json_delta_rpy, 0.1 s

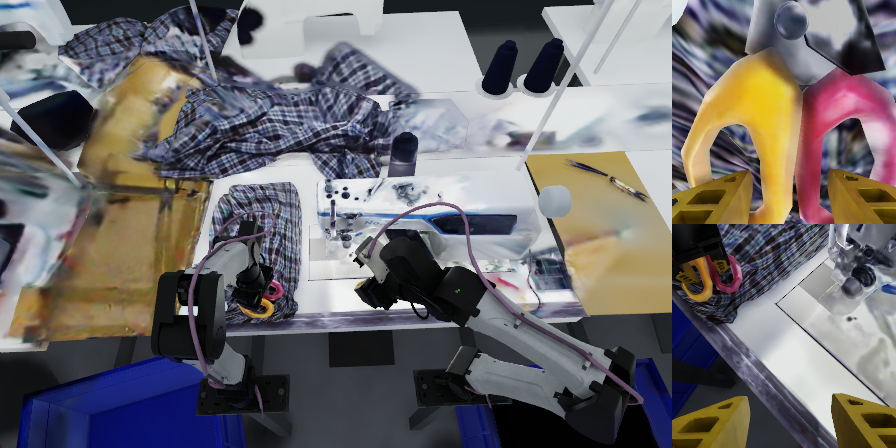R 183 -42 213, 48 51 -72, 74 -68 1, 42. L 233 229 26, -1 0 -100, 93 -37 -1, 40. Camera -174 21 976, 55 0 -84, -3 -100 -2

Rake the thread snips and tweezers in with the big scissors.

{"right": {"grip": 0.44}, "left": {"position": {"x": 0.1, "y": 0.2, "z": 1.8}, "grip": 0.41}}
